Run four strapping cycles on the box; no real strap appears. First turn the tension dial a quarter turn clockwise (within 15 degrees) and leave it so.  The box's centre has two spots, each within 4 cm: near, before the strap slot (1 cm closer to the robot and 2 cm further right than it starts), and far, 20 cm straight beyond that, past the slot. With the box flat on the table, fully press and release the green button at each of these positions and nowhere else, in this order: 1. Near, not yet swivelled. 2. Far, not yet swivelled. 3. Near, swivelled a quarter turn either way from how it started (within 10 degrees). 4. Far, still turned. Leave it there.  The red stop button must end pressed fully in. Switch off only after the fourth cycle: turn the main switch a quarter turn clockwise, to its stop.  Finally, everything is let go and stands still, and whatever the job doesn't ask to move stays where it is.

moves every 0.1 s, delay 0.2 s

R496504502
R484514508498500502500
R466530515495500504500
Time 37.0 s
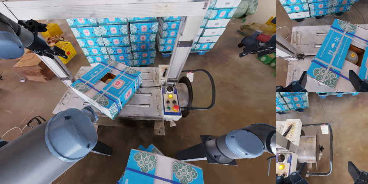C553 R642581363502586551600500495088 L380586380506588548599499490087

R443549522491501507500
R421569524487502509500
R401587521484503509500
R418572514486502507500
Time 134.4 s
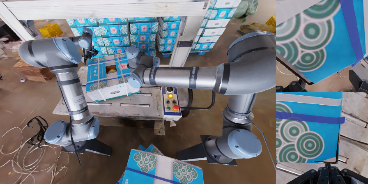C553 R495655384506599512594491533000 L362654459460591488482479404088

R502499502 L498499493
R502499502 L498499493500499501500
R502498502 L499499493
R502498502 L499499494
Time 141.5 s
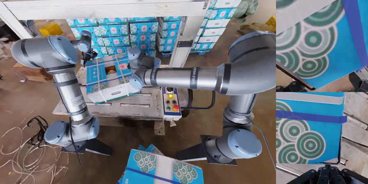C553 R496656385505599513592490537000 L361656454459591490485483403088

hold
hold
hold
hold
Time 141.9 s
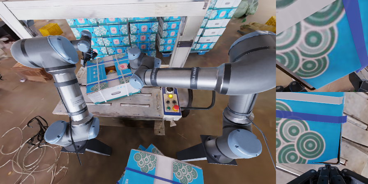C553 R496656385505599513592490537000 L361656454459591490486483403087

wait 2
L500500501499501500500
R500501499 L499500503
L502501503
L504503502
L504503500
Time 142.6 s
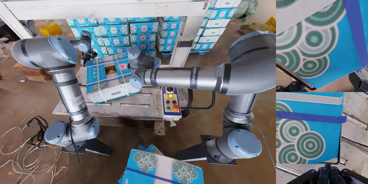C553 R496656385505599512592490537000 L361656454459591490485483403087

R501500499 L502502498
R501500500 L501501497
R501499500 L499501496
R501498501 L499500496
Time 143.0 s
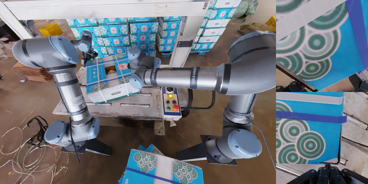C553 R496656385505599512592490537000 L362657454459591490485482403087

R501497501 L498499495
R502497501500499500500 L498499494
R502497501 L497499493
R502497501 L497500493499499500500
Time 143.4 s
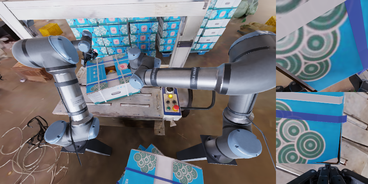C553 R496656385505599512592490537000 L361657454459591490485483403088

R502498501 L496500492
R502498501 L496500492
R502499501500499500500 L496499491500499500500
R502499501 L496499491
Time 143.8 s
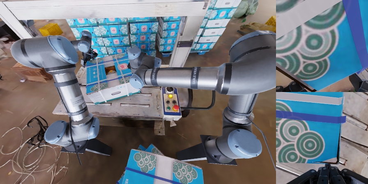C553 R497656385505599513592490538000 L361657453459591490485483403088

L496499491
R501499500500498500500 L497499491501499501500
L497499491
R500500500 L497499491
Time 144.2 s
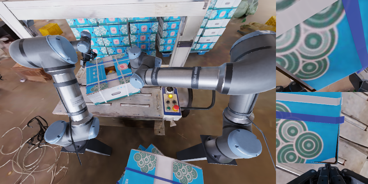C553 R497655385505599512592490539000 L360657451459591490486483402088

R500500500 L497499491501498500500
R501500500500499500500 L496499491
L496499490
R501500500500498500500 L496498490
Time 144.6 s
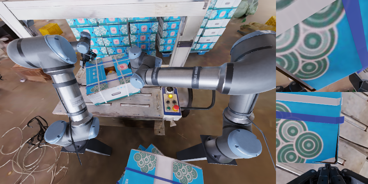C553 R497655385505599513591490540000 L359657450458590491487484402088

L496498489501499501500
R501500500 L496498489
R502500500500498500500 L496498489501499501500
L496498489
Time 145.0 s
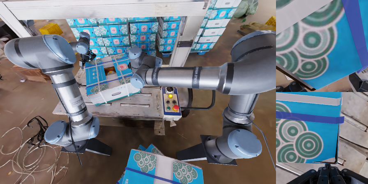C553 R498655385505599513591490541000 L358657448459591491488484402088

R502499500 L496498488501498500500
R502499500500498500500 L495498488
L495498488502498500500
R502499500500498500500 L495498487
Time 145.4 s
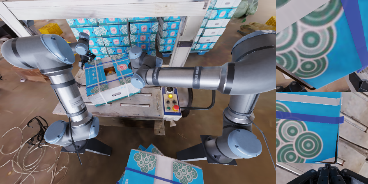C553 R498655385505599513590490542000 L358657446458590491489485402088

L495498487502498501500
R500500500 L500500500500500500500
hold
L502500506
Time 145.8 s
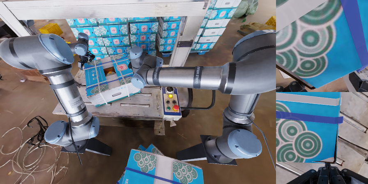C553 R499655385504599513589490544000 L357656444458590492490487401088

L504501510
L504501510
L503501508
L502500505
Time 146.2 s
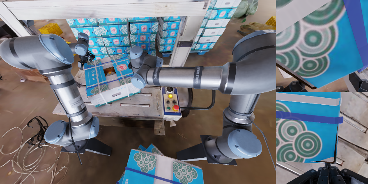C553 R499655385504599513589490544000 L357656445458590492489486402087

L501500503
hold
hold
hold
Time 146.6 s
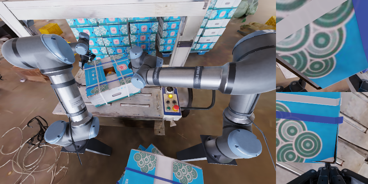C553 R498655385504599513589490544000 L358657447458590492489486402087

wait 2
R501500499500501500500 L500503496502500501500
R501500497500502500500 L500505493503501501500
R498505497 L500505493503501501500
R496510496 L500502494503501501500
R494513497 L499500496
R495512498 L499499496
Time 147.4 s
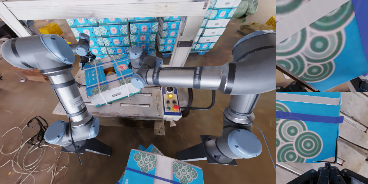C553 R498655385504599513590491543000 L358658446458590494489488401087

R497508500 L499499496
R499504501 L498499495
R501502501 L498499494500499500500
R501500502 L497500494
